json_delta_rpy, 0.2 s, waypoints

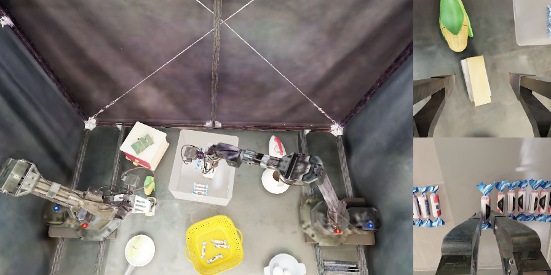R 210 28 41, 2 26 -96, 99 -11 -1, 9. L 44 263 86, 36 -32 -87, -21 -94 26, 62. Camera -220 12 1243, 43 1 -90, 2 -100 0

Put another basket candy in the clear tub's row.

{"right": {"position": {"x": 6.0, "y": 0.1, "z": -12.0}, "rotation": {"roll": 0.4, "pitch": -0.1, "yaw": -0.4}, "grip": 0.01}, "left": {"position": {"x": -0.2, "y": -0.3, "z": 0.0}, "rotation": {"roll": 0.0, "pitch": 0.0, "yaw": -0.1}}}
